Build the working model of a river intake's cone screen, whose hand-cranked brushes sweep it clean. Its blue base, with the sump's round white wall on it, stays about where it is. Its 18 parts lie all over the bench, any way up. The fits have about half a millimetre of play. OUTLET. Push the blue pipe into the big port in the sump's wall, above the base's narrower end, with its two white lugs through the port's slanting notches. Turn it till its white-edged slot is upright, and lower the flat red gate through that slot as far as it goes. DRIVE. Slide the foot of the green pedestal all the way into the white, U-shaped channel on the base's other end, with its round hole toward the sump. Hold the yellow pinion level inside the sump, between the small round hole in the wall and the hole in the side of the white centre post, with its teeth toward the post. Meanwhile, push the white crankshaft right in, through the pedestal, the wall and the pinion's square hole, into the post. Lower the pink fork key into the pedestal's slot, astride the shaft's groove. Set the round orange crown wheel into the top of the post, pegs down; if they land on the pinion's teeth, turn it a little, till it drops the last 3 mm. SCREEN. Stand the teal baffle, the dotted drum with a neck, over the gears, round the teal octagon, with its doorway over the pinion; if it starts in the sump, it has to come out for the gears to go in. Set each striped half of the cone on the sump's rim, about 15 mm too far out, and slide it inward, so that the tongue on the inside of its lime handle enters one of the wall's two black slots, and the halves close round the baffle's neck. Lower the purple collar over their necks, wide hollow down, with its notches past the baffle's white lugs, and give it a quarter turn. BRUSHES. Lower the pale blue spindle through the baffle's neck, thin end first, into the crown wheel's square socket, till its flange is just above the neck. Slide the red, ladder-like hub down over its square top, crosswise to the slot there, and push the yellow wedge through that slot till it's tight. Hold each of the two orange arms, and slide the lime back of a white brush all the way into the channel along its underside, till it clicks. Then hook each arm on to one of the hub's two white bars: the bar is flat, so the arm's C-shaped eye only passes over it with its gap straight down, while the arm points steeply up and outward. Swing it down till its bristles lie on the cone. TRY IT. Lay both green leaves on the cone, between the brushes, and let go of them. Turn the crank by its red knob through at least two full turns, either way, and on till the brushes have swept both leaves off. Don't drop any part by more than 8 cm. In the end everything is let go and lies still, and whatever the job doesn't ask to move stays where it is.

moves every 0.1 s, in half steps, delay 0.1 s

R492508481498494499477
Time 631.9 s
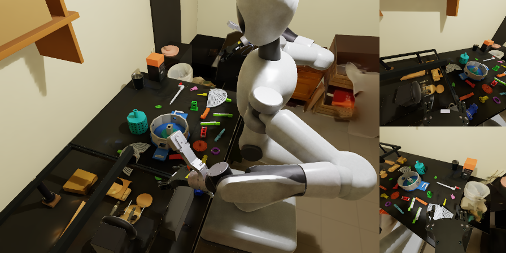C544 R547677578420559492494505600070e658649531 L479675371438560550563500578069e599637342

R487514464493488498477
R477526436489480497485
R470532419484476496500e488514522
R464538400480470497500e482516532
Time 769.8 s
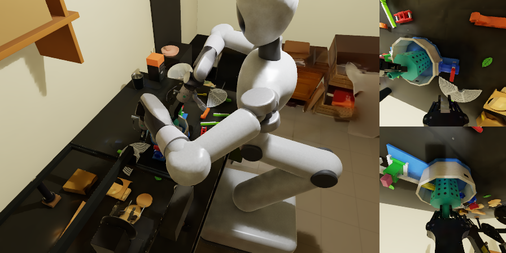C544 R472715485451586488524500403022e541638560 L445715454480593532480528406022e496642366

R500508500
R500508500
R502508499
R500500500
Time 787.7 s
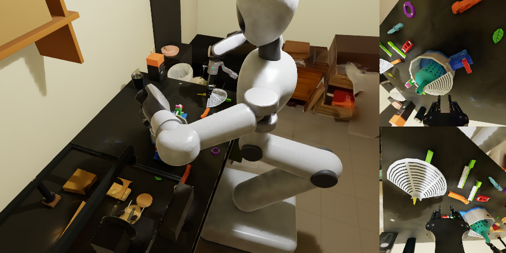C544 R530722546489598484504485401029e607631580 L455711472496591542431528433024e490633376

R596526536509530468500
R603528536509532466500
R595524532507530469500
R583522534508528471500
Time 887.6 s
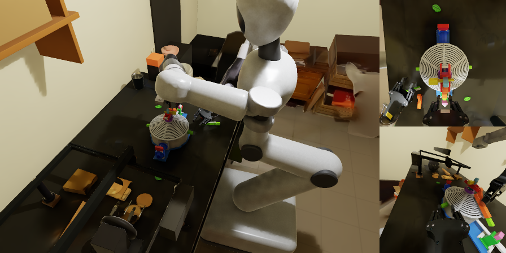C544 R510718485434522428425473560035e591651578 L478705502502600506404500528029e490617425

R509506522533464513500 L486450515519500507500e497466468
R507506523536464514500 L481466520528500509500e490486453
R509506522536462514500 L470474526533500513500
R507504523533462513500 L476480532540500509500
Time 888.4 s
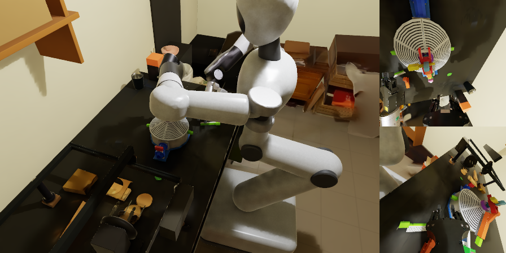C544 R517723493474554420417445490035e591643580 L469690514488586549406474523029e485619406

R512502513531460514500 L491496511516500504500e499508482
R510502514533460513500 L495500504507500502500
R512500513533460513500 L499504498
R512500513531460514500
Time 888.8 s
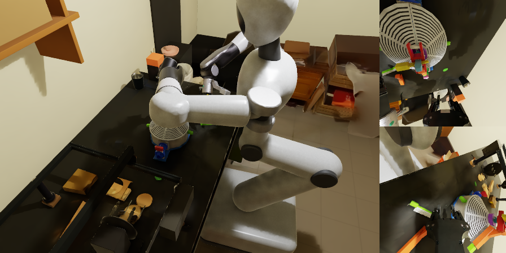C544 R521725497490572431430446454035e588643580 L468689516486581557407470520029e485621402

R512502511531460514500
R512504511531460514500
R514502511531458514500e475512495
R514504512533458513500e475514493
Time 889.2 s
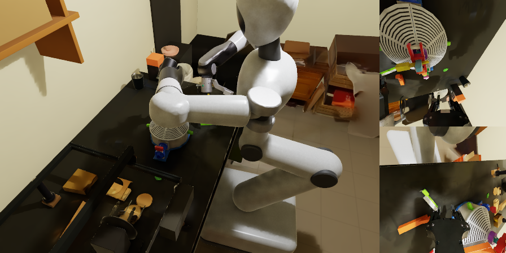C544 R524727502501586450453456424035e582642580 L468689516486581557407470520029e485621402

R517504508531460512500
R517504508531460512500
R516506512533458511500
R515504508528462510500
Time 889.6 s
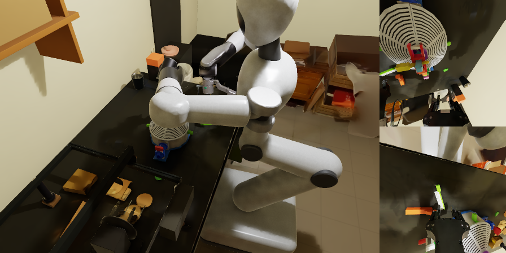C544 R527729506504596474481475405035e577644579 L468689516486581557407470520029e485621402

R514502504523468508500
R511502503516478506500
R508502500510484505500
R506502498505492503500
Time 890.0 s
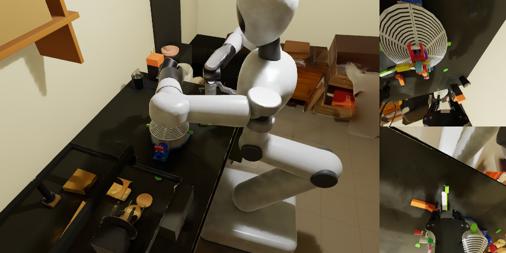C544 R529729508502599490501490401035e572645577 L468689516486581557407470520029e485621402

R503500497e489488499
Re489486499
hold
R501498496
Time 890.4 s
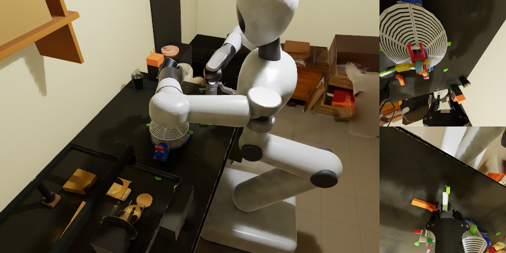C544 R529730509501600492503492400035e571643577 L468689516486581557407470520029e485621402

R503500495
hold
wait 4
R500508500
R502514499
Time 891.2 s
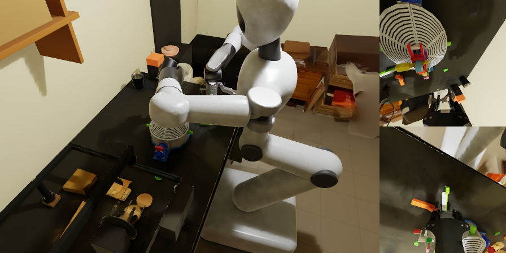C544 R530730508501600491503491400035e570643577 L468689516486581557407470520029e485621402

R502520501
R502522501
R502522501499502498500e489494497
R502520499e487490498
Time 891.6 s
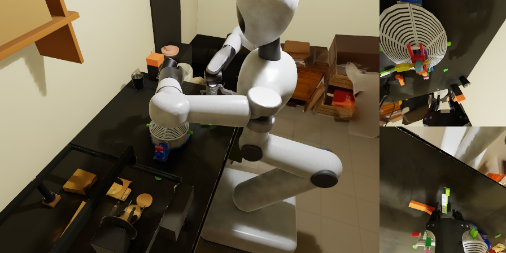C544 R530733507502600491503491400035e570644577 L468689516486581557407470520029e485621402

R495518506
R497520503
R501522502
R502520499
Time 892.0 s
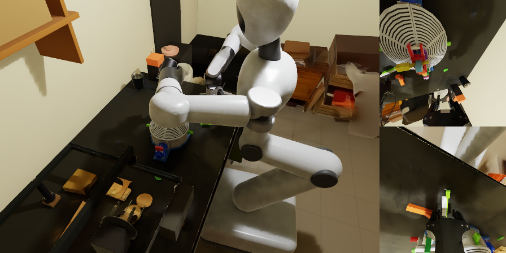C544 R530737507502600491503491400035e568644576 L468689516486581557407470520029e485621402

R500520500
R500522500
R501514502
R501506502
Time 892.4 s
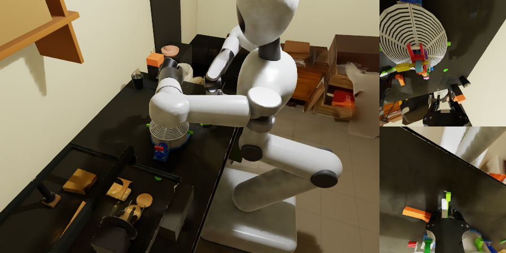C544 R530741507502600491503491400035e567646575 L468689516486581557407470520029e485621402

hold
hold
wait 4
R501500502500500500465
R500500500500500500465
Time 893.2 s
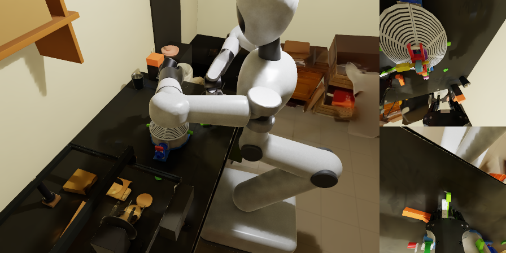C544 R530741507502600491503491400029e567646575 L468689516486581557407470520029e485621402

R500500500500500500478
R501500502500500500481
R501500502500500500481
R500500500500500500481
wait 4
R500484500
R500466500
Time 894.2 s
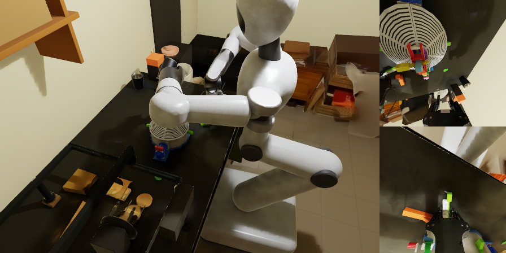C544 R530741507502600491503491400020e568645575 L468689516486581557407470520029e485621402

R496442499498502501490
R492426500
R478432502490512501490
R465444502482520501490
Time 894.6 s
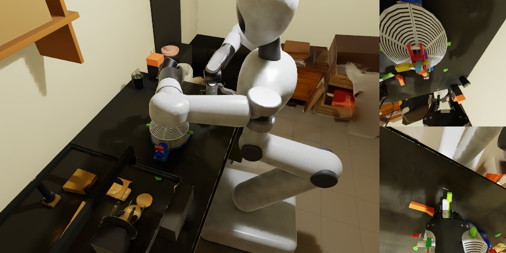C544 R530730507504599488500488401020e570641577 L468689516486581557407470520029e485621402

R454458507475530501490
R448466507471534500490
R443474511470536498490
R440476509468538497490
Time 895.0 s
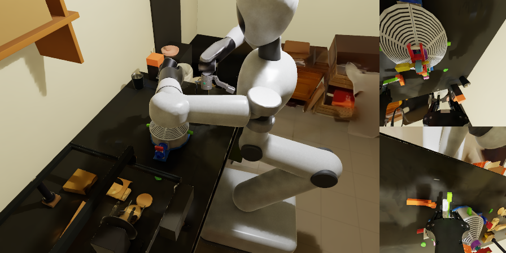C544 R521721506500595469480469407020e576638579 L468689516486581557407470520029e485621402

R439476512468540497490
R438476514470540496490
R436476515470540496490
R434474516470540498490
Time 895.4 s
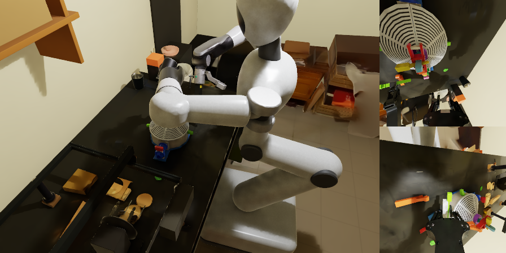C544 R511717507492586450458452423020e580638580 L468689516486581557407470520029e485621402

R430474517470542498490
R430474517470542496490
R430474519470540496490e506522498
R430474517472540496490e503526497
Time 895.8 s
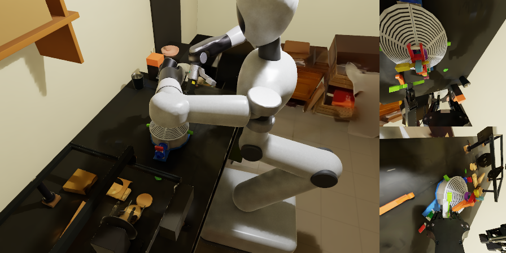C544 R494710510474572435436437456020e582639580 L468689516486581557407470520029e485621402

R434482511469540495490
R436484511470540496490
R437490512470540496490
R439494512468538497490
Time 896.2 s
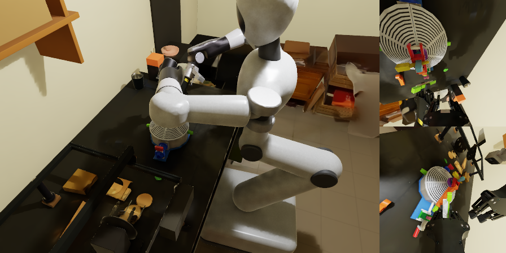C544 R480706513456558431426434492020e582643580 L468689516486581557407470520029e485621402

R442504509470538496490
R446510508470538496490
R457512504474530497490
R466516504478526496490e497534490
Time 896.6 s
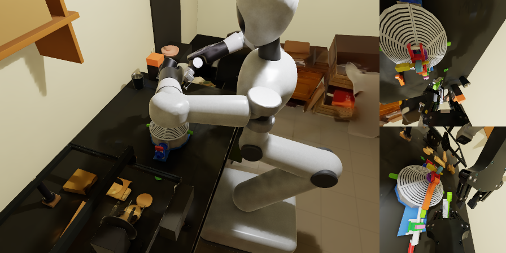C544 R468706515438543435427437527020e580648578 L468689516486581557407470520029e485622402

R473510502483520499490e500530492 L498498494505494496500
R485508498487514500490 L498496486508488491500
R492504500493506498490 L503498480513478481500
L504496480518472478500
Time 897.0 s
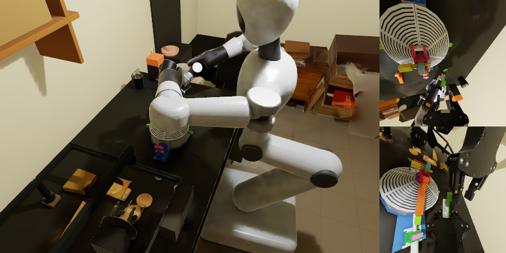C544 R464708516430537439431442543020e580652577 L467689515486579560405473513029e485624398

L506500479522468475500
R498496499 L507502481525464472500
R498496499 L510504485525462472500
L512506484525462472500
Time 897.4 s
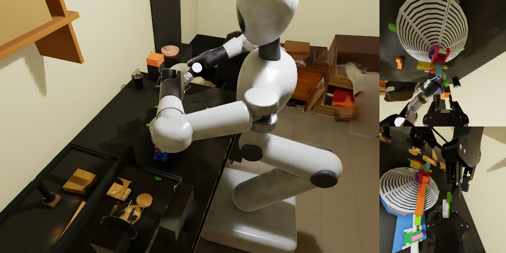C544 R463708516430537439431442543020e580652577 L467688511482571568402490485029e487635388

L512506486526462474500
L510510485526462474500
L509514487525464472500
L506516484523462472500e529562473
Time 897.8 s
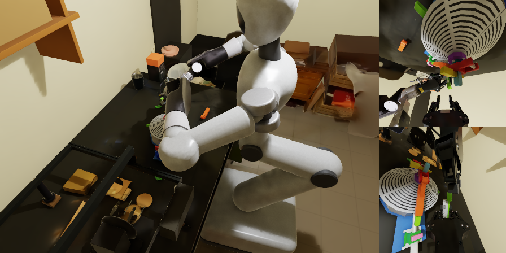C544 R463708516430537439431442544020e579652577 L468689508474561575410514458029e491646380

L500522485518466476500e528558481
L500530487517472478500
L497526490512480484500
L500522492507486488500
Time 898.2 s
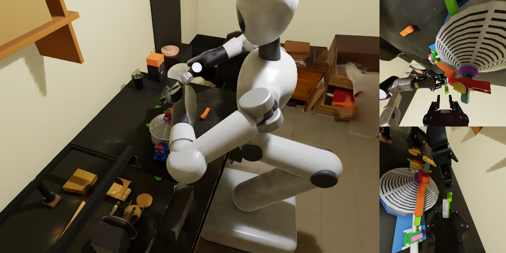C544 R463708516430537439431442544020e579652577 L467693505465555576426533442029e495656377

L499508496503492495500
hold
hold
hold
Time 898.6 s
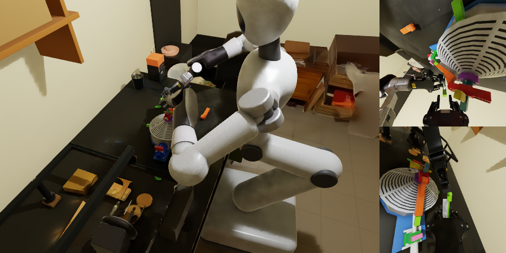C544 R463708516430537439431442544020e579652577 L466695504463555575430536439029e496658376

hold
L498504507
L493508512499500498500
L492512515
L492512515498502499500
L492510515
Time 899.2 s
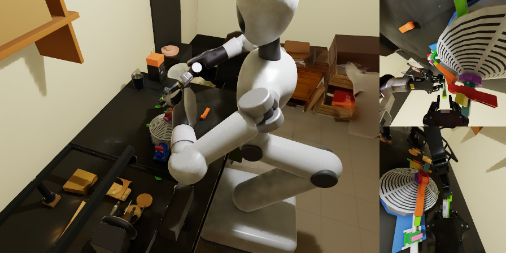C544 R463708516430537439431442544020e579652577 L465696506463555575430537439029e496659378

L492508515
L496512516
L494512516
L492510517
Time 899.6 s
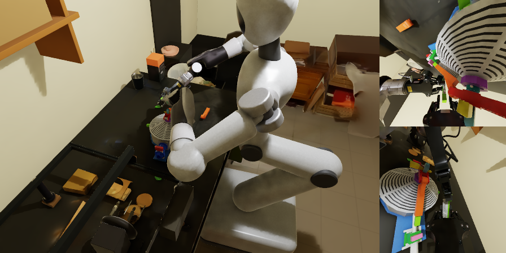C544 R463708516430537439431442544020e579652577 L463699509464556575430537439029e495659381

L492510515
L497506509
L499502504
hold
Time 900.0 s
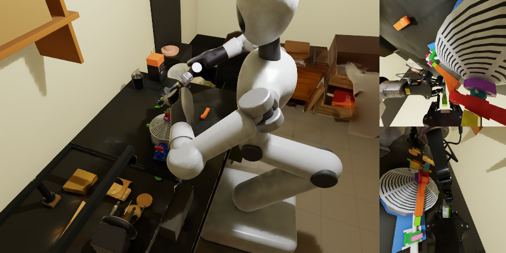C544 R463708516430537439431442544020e579652577 L463701511464556575430537439029e495660384

hold
hold
hold
L500500500500500500470
